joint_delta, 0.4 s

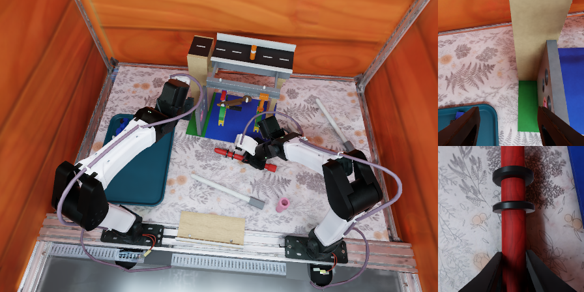R joints 32 101 57 -23 -22 -41, 298 -59 39, 12 51 -85, 97 -24 -1, 20. L joints -25 83 67 -23 -20 -9, 408 179 220, 80 -1 -61, -8 -99 -9, 50. Camera -135 19 940, 47 2 -88, 8 -100 2

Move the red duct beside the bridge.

R502513469554521510480 L500500500500500500501
